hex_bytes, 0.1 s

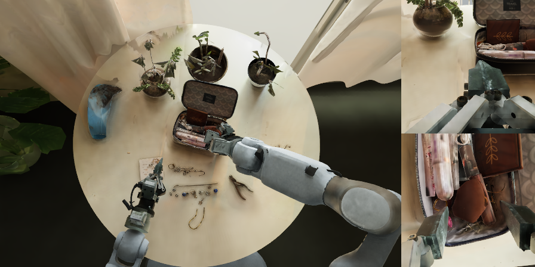R 51 1275 257, -28 89 37, 21 -32 92, 57. L -131 1255 169, 26 27 93, 96 1 -27, 0. Camera 1353, 0 98 20, 100 0 0

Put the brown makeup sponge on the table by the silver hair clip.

7FE81E83E800800800591800800800800800800FFF
